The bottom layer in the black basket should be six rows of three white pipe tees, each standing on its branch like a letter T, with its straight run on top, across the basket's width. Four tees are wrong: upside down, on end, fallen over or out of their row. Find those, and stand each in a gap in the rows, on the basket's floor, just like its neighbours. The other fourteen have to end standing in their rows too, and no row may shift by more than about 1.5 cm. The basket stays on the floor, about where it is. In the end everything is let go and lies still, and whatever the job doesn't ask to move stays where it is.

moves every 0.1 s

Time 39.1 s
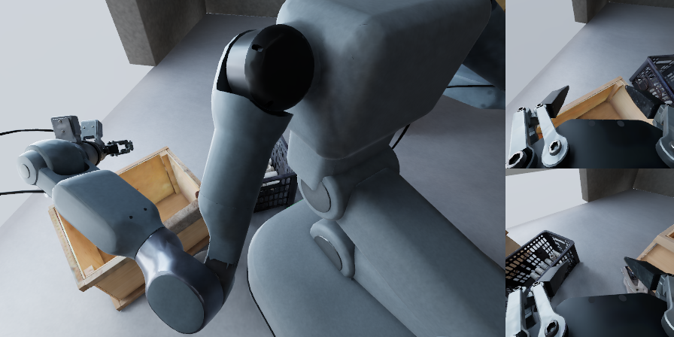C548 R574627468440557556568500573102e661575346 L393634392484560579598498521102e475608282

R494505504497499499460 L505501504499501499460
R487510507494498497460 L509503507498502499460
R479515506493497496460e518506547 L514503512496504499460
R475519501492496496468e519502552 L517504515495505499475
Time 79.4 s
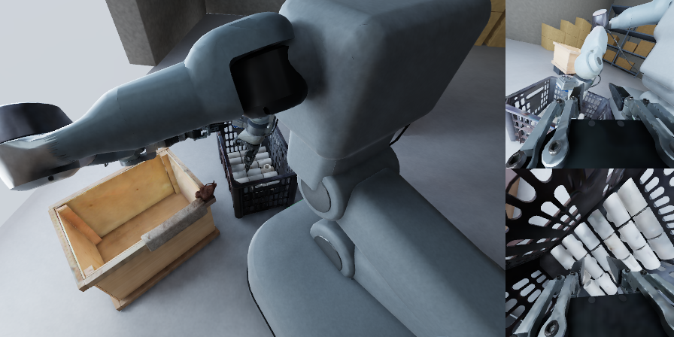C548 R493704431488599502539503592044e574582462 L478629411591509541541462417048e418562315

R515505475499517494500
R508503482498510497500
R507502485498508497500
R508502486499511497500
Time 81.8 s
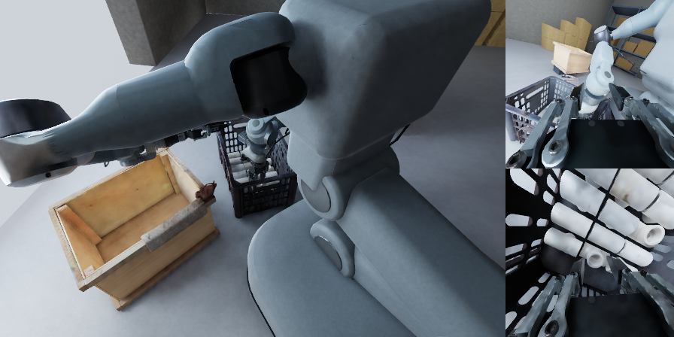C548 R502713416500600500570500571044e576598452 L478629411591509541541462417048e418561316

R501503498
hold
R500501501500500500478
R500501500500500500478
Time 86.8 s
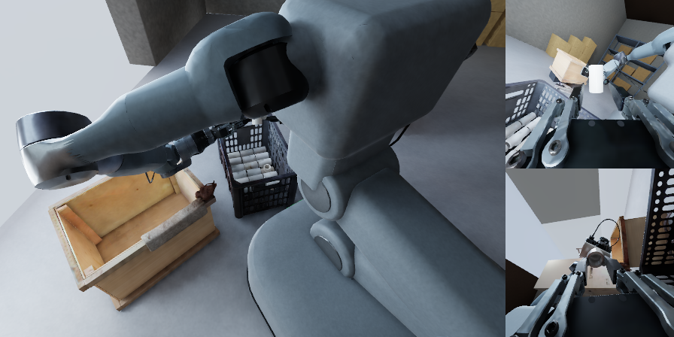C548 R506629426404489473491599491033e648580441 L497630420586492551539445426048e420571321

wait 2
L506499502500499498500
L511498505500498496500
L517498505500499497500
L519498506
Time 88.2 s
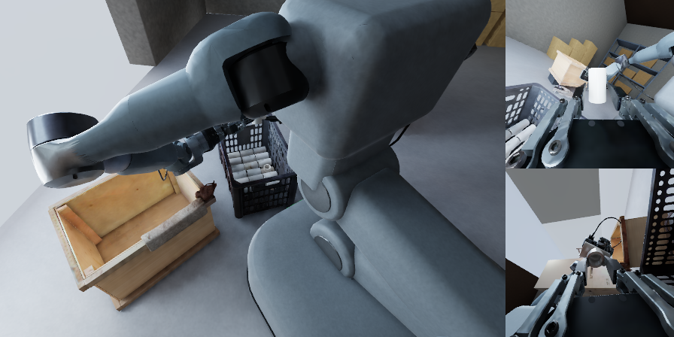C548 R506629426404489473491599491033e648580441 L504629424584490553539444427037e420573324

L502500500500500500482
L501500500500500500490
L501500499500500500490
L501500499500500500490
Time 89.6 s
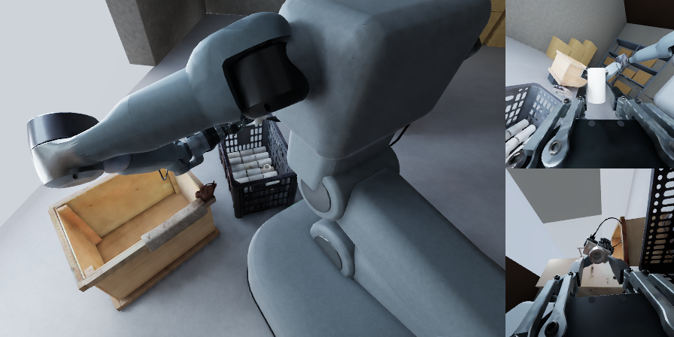C548 R512628428405488472490599493048e650577440 L505629424585491552539444427033e420573324

R524497514511500502500 L501514498500503510490
R513490516515501504500 L500519499500504514490
R504487516517501505500 L500522498500506517490
R499484514518501505500 L500524498500506518490e498495499
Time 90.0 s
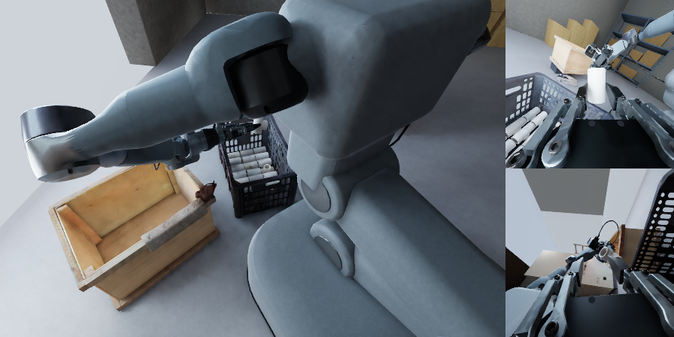C548 R516625433405490470485598514048e652573440 L505640422588510546545453424033e419570325

R497484513518501505500 L500523499501506518490e499496498
R496484512518500505500e503498498 L501522499501506518490
R496485512518500506500e502500497 L501522499501506518490
R496486514518501506500 L501522499501506518490
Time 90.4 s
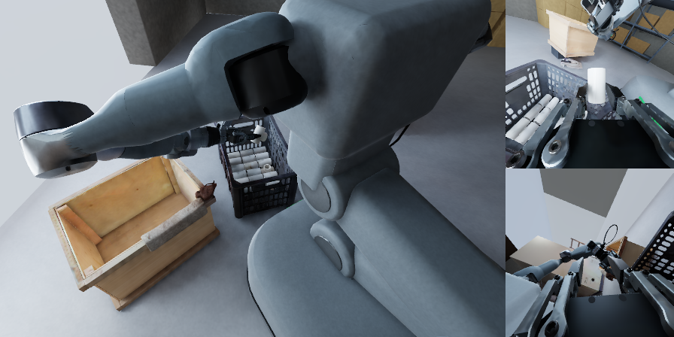C548 R515619437406490468478591536048e653571440 L505650421587530539548465420033e418568325

R497487513517501506500 L502524497500506518490
R497486515518501506500 L503523498500506518490
R498487515518501505500 L503522498501506518490
R500488516518501505500 L503522498501507518490e500502506
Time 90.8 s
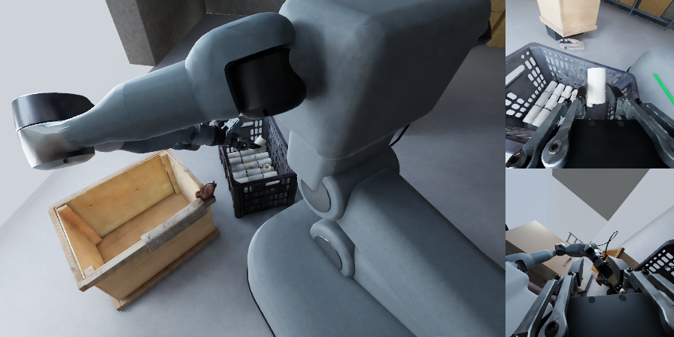C548 R513614442406491466472576558048e653570441 L504662419578553533550478416033e417566328

R502488516518500506500 L503523497500507518490e501504508
R505489518518500506500 L504523499501506517490
R506490520518501506500 L505524498501506517490
R508491520518501506500 L504525497500506518490
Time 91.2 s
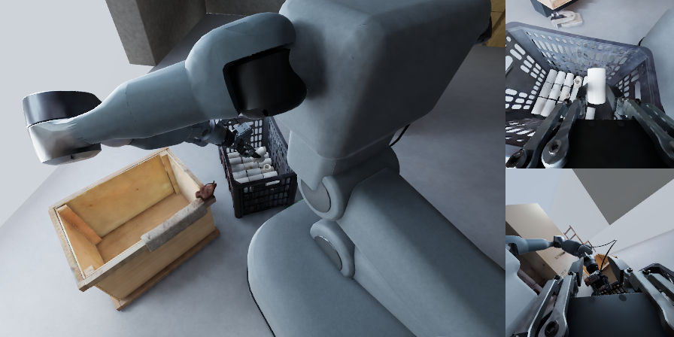C548 R515609448407492463465553577048e653568442 L503675417562574526545493411033e418568333

R508491519518501506500 L504525497500507518490
R509492521518501506500e503501497 L503526497501507518490
R509492520517500506500e502502497 L502528498501507518490
R509493521517501506500 L503531497500506517490e509517524
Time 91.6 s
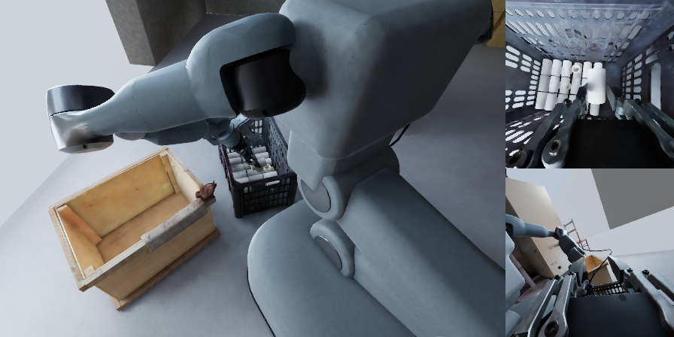C548 R519605455408493462461529588048e654568441 L503687416542588521537505407033e420571342

R509494519517501506500 L503532498500506517490e512520525
R505496513510501504500 L504520497500503509490
R502499506503501501500 L502517498500502506490
L497521499500501507490
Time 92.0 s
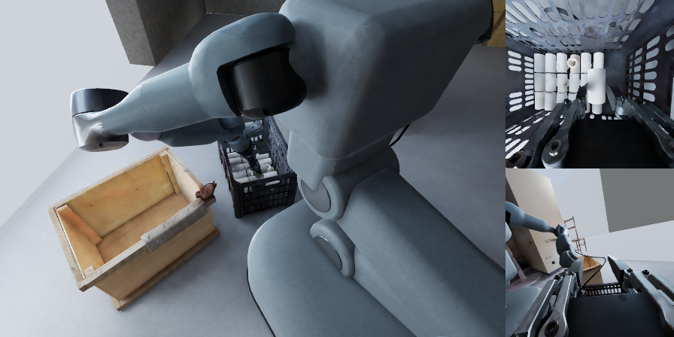C548 R520604459408494462461516591048e654568442 L503695415530593520532510406033e423577348

L500523498499502506490
L499514499499501504490
L497512501
L498511501
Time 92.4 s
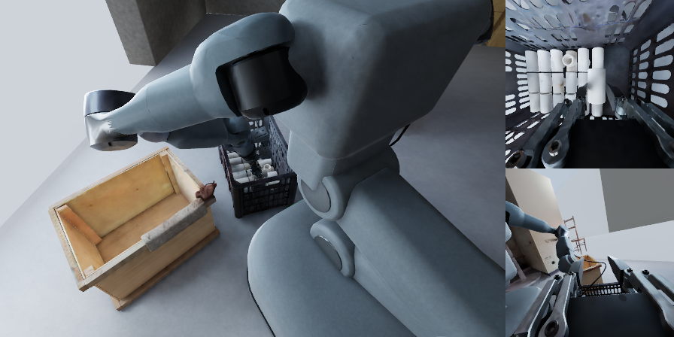C548 R520604459408494462461516591048e654568442 L503701415526595519530511405033e425580352

L498512500e502501507
L499510501e502499508
L498508502
L497507503
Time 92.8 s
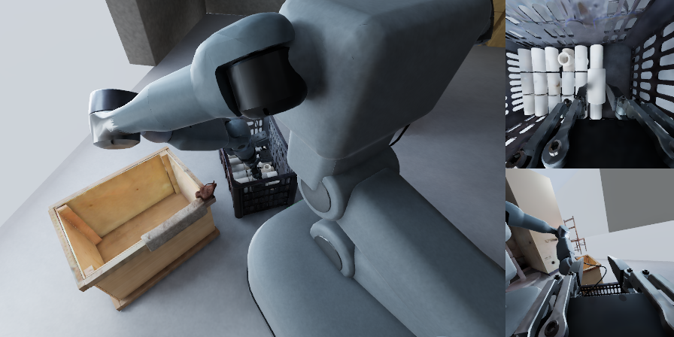C548 R520604459408494462461516591048e654567442 L503705414526595519530511405033e426581354

L497507502
L499507501
L499506500
L499503501
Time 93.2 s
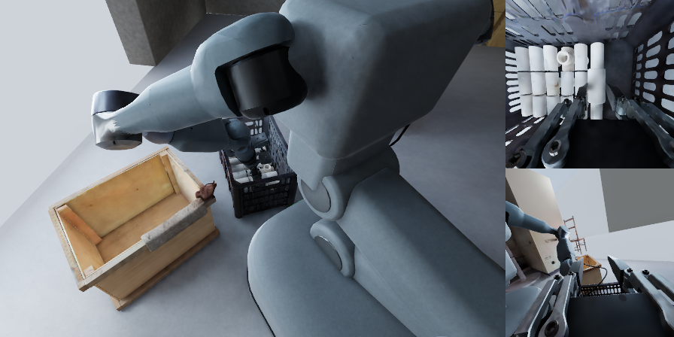C548 R520604459408494462461516591048e654567442 L503707414526595519530511405033e427582354

L499501501e500497504
Le499496504
L498500503
L498499503
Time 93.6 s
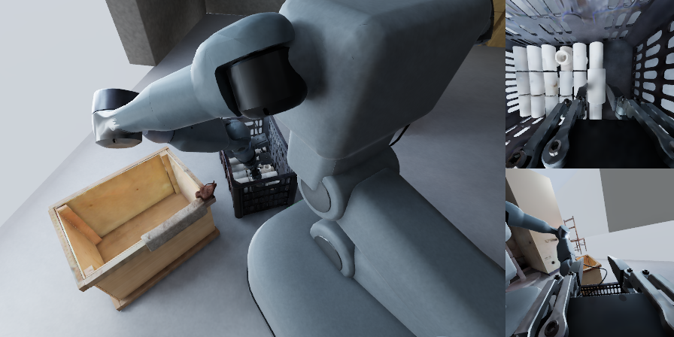C548 R520604459408494462461516591048e654567442 L503707414526595519530510405033e427581355

L498499502
L499499502
hold
hold
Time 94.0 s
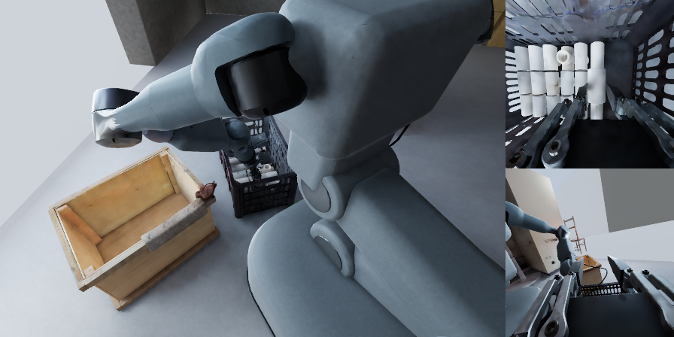C548 R520604459408494462461516591048e654567442 L503707414526595519530511405033e427581355

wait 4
L500506500
L499511500
L499517499
L500519497
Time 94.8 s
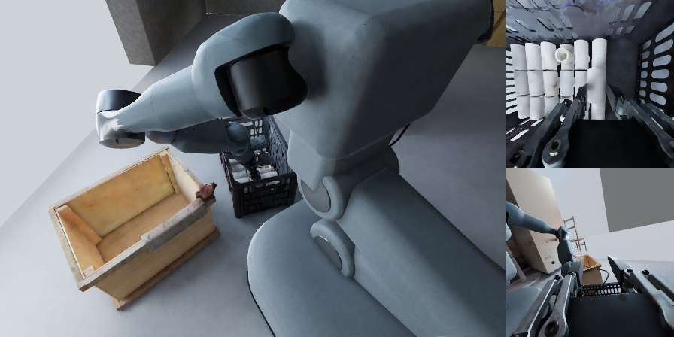C548 R520604459408494462461516591048e654567442 L503711415526595519530511405033e428583356

L500517497
L500514497
L500509498
L500507498
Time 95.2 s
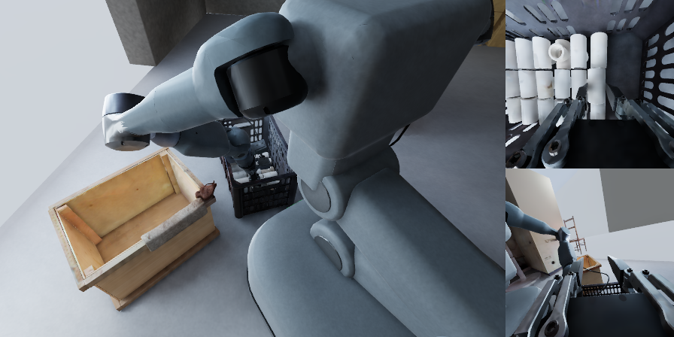C548 R520604459408494462461516591048e654567442 L503715415526595519530511405033e429585357

L500508498
L501509498
L501509497e503501506
L501509498e503501506
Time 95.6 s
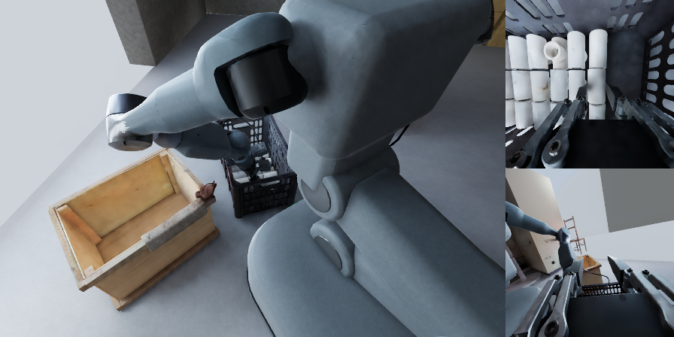C548 R520604459408494462461516591048e654567442 L503718415526595519530511405033e430586358

L499506499
L498503500
hold
hold
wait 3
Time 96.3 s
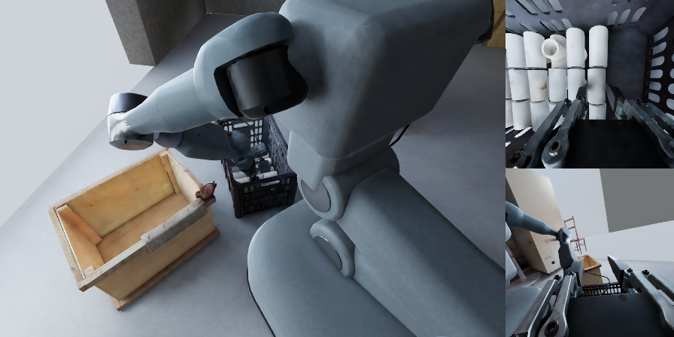C548 R520604459408494462461516591048e654567442 L503719415526595519530511405033e431586359

L500501499500501500514
L500500499500501500506
hold
hold
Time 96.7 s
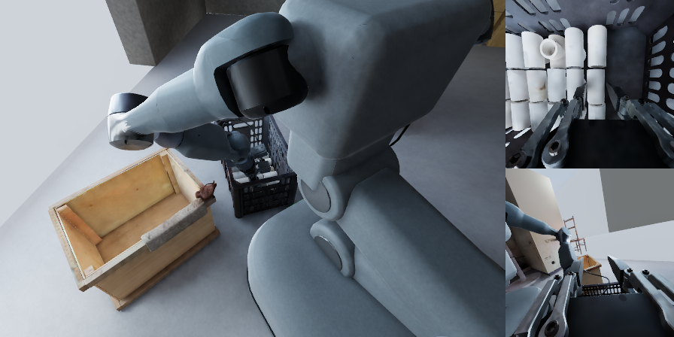C548 R520604459408494462461516591048e654567442 L503719415526595519529511405039e431586359

hold
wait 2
L498485500
L496470498
L497474500
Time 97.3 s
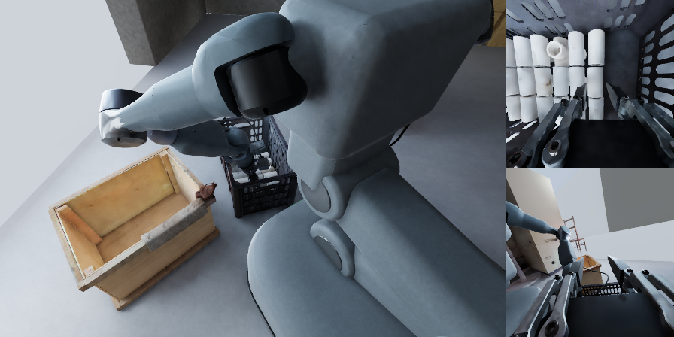C548 R520604459408494462461516591048e654567442 L501713414525595519529511405039e428583357

L503478507500492498500
L505476513500484497500
L507483518501480496506
L511493517500480495506
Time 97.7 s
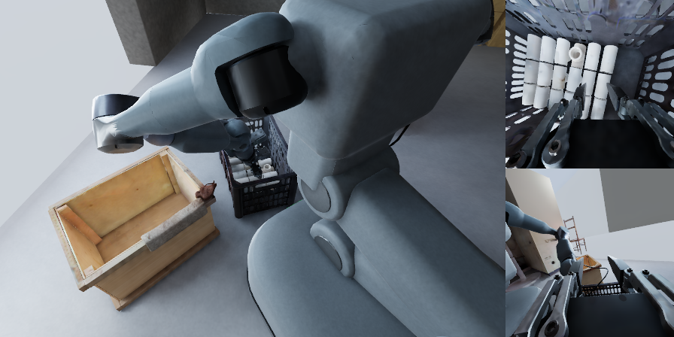C548 R520604459408494462461516591048e654567442 L503706419524594524547510412040e427583353

L512501516499480496505
L510504520500480496500
L511506520500480496500e514520500
L508508518499480497500e514518503
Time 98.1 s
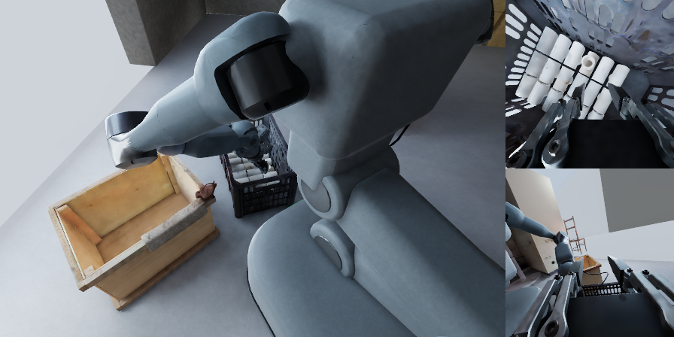C548 R520604459408494462461516591048e654567442 L507707426522593530571506430044e432592350

L508508517500482497500
L507508514500484497500
L506508510499487498500e510510505
L504504507499493499500e502499513
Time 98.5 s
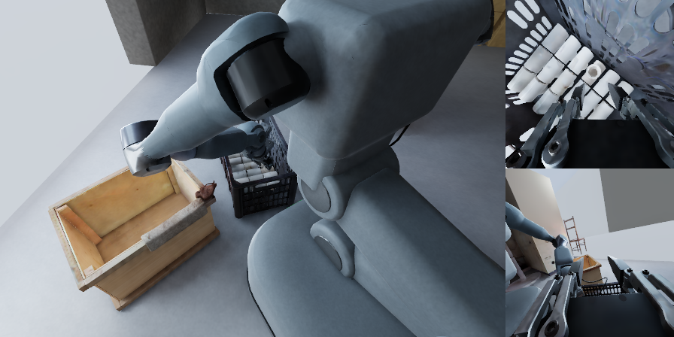C548 R520604459408494462461516591048e654567442 L511709432518592534585502448044e437598351

L501503507500495499500
L499503507501494499500
L503504506500494499500e503499510
L504504505499494499500e502496514
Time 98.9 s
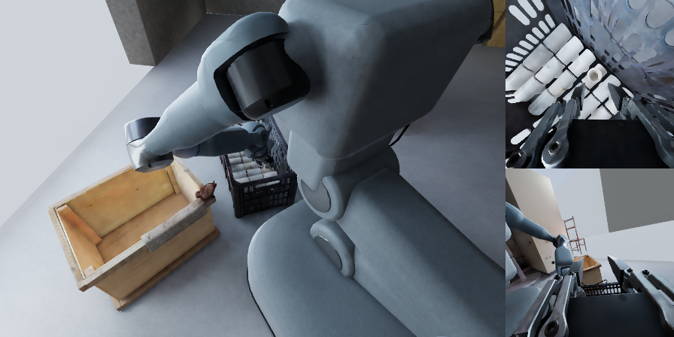C548 R520604459408494462461516591048e654567442 L513710434517592535589500455044e438599354

L501502508500495500500
L500503507501494500500
L502503504500495499500
L503503500e499494511
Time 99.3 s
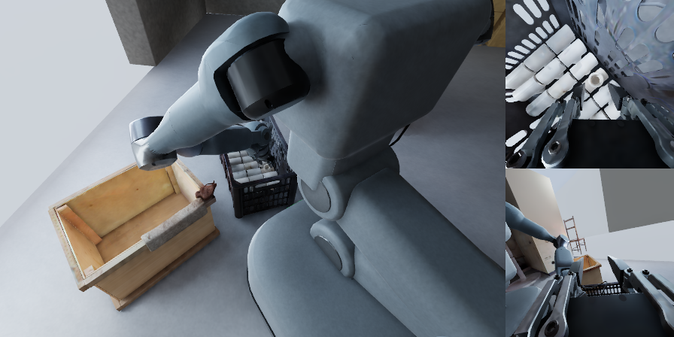C548 R520604459408494462461516591048e654567442 L514711436516592537592500461044e440599356

Le497492512
L497500502
L498500501
hold
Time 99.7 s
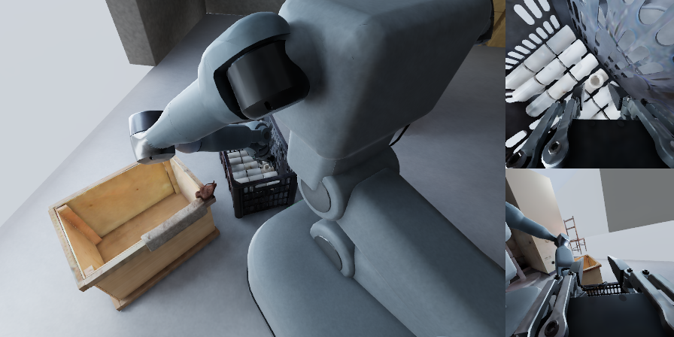C548 R520604459408494462461516591048e654567442 L514711437516592537592500461044e439597359

hold
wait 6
L501507504
L502514507
L502514505
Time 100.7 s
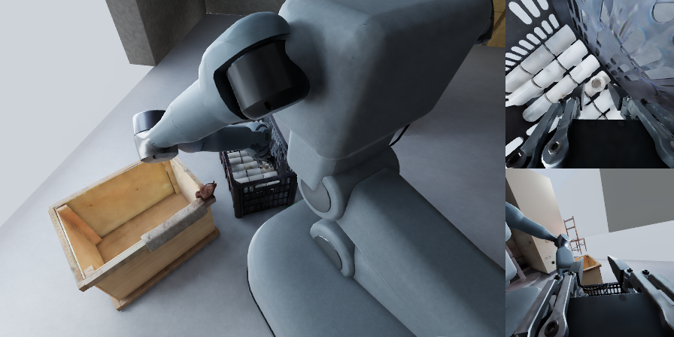C548 R520604459408494462461516591048e654567442 L514713439515592537592500462044e440598360

L502512501e503496514
L502508500e501493515
L499504503
L498502503
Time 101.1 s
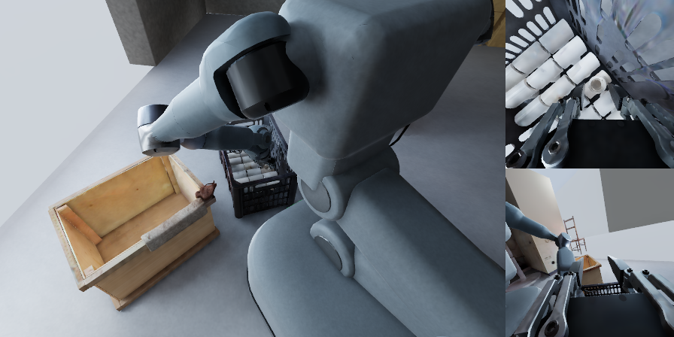C548 R520604459408494462461516591048e654567442 L514717439515592537592500462044e441597364

hold
L501500501500500500478e499495507
L501499500500500500478e499495507
L500499501501501500484
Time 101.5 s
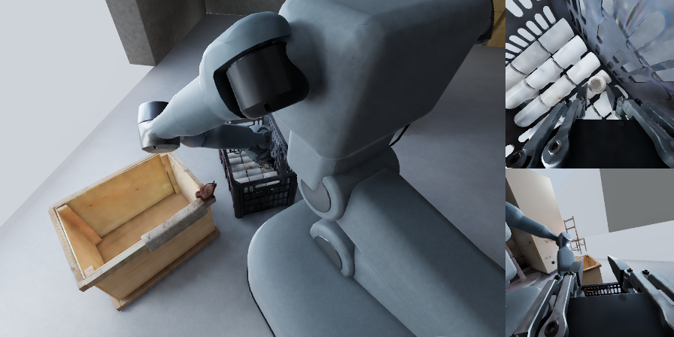C548 R520604459408494462461516591048e654567442 L514717439515592537592500462033e442596366

L501499500501500500491
L501500499500500500491
L502501498499500500491
L501491499
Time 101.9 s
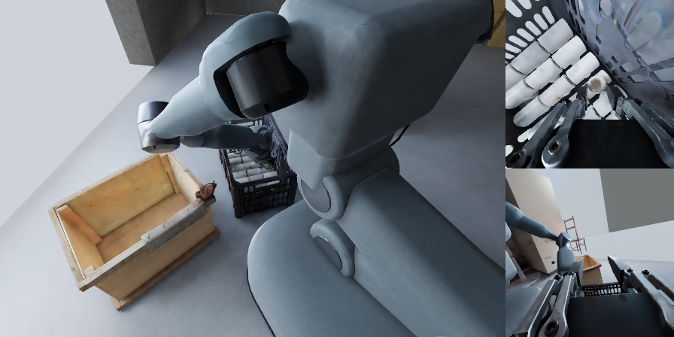C548 R520604459408494462461516591048e654567442 L515717439515592537592500462033e442596366

L499480501
L499469502501500499490
L500462503
L501470503e488480506
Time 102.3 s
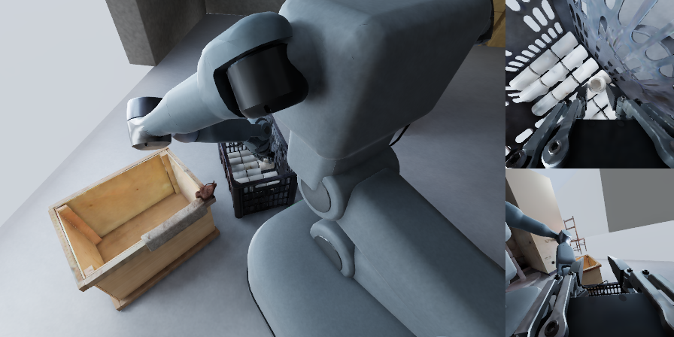C548 R520604459408494462461516591048e654567442 L514708438515592536592500462033e437592364

L500470503502500495490e484476502
L494467502503499492490
L490463501503498490490
L492462503504498487490
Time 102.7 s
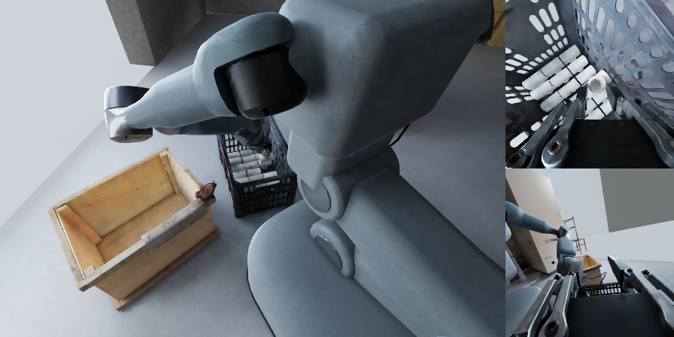C548 R520604459408494462461516591048e654567442 L513693439526588540592489463033e429582360

L491461504505498486490
L489472503504498490490
L491472504504498488490
L491468503505498484490
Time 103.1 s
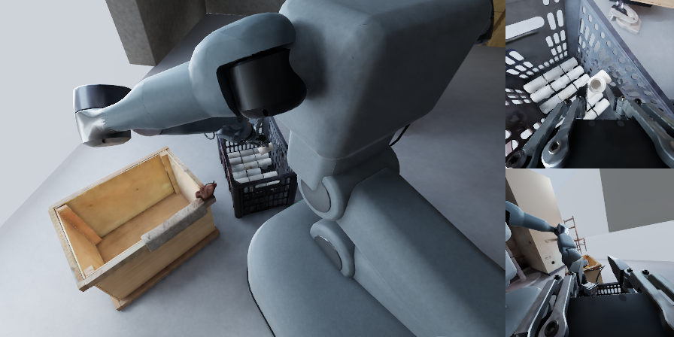C548 R520604459408494462461516591048e654567442 L511681439542579545589473464033e422575349

L482466505505496483490
L484468504505496482490
L484470505505496483490
L482473504505496483490
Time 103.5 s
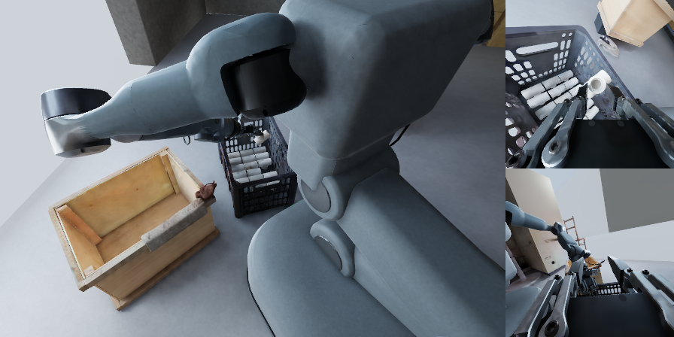C548 R520604459408494462461516591048e654568442 L506666441559562552581452465033e419570337

R496504499 L483474503505497483490
R492508497 L482475502504496483490
R487513494 L482475503504496483490e502506480
R485517493 L483476503505496483490e504509483
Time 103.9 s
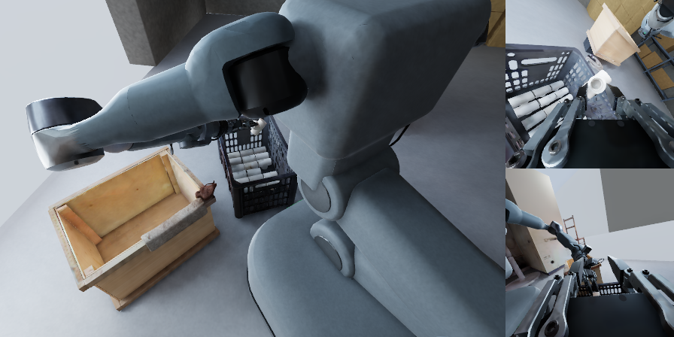C548 R517607457408494462461516591048e652571442 L502654442570541558567435464033e419570330

R481521492500500499500 L482476504505496482490
R479523491 L482477503504496482490
R478523491 L481478503504496483490
R478524491 L482478502504496484490
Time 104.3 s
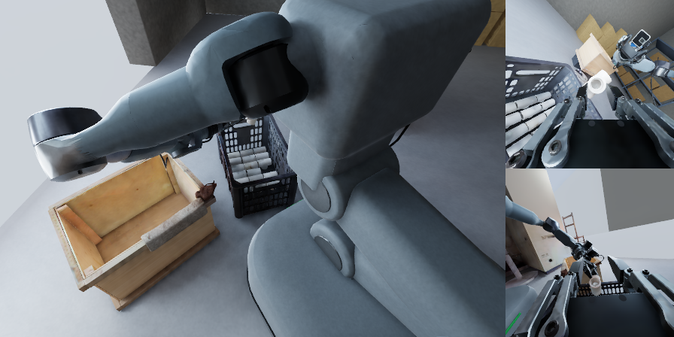C548 R508616454408495462461516591048e646578444 L496642443576517563550422462033e420573327

R487515495 L488489502502497491490
R489514496 L490489502502498491490
R488515497e489517497 L490483502503498488490
R488514495e489518496 L490487502503497489490e505511497
